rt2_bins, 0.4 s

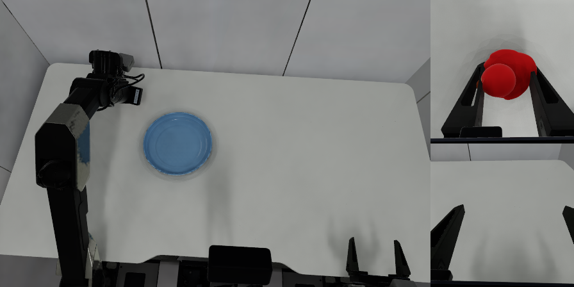R 121 -333 117, 100 -1 0, -1 -100 -2, 97. L 525 296 40, 54 -12 -83, -21 -98 0, 42. Camera 29 28 828, 40 1 -91, 6 -100 2

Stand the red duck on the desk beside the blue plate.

0 128 128 128 128 128 128 0 91 49 149 127 125 83 255
